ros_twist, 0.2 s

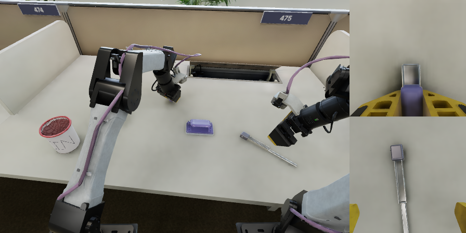R 272 -296 95, 35 34 -87, 67 -75 -3, 94. L 534 35 13, 29 -23 -93, -62 -79 0, 18. Camera -89 33 505, 72 -1 -70, -1 -100 0

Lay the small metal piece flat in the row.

right_twist: {linear: {x: 0.000, y: 0.000, z: 0.000}, angular: {x: 0.00, y: 0.00, z: 0.00}}
right_gripper: {position: 0.094}
left_twist: {linear: {x: -0.029, y: 0.011, z: 0.066}, angular: {x: 0.05, y: 0.11, z: 0.00}}
left_gripper: {position: 0.013}
